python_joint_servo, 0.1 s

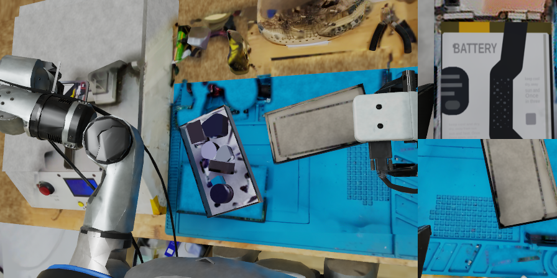R joints -48 -93 43 -6 46 4 78, 231 -181 164, -4 60 -80, 100 7 0, 82. L joints -94 14 73 6 18 82 69, 289 366 178, 2 53 -85, 100 -5 0, 73. Camera 156 -196 708, 11 42 -90, 6 -91 -42
right.servo_j([-0.835, -1.629, 0.755, -0.098, 0.808, 0.077, 1.359])
right.gripper.move(0.082)
left.servo_j([-1.648, 0.243, 1.282, 0.097, 0.314, 1.424, 1.196])
left.gripper.move(0.073)

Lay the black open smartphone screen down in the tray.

left.servo_j([-1.668, 0.199, 1.249, 0.160, 0.286, 1.443, 1.160])
left.gripper.move(0.032)
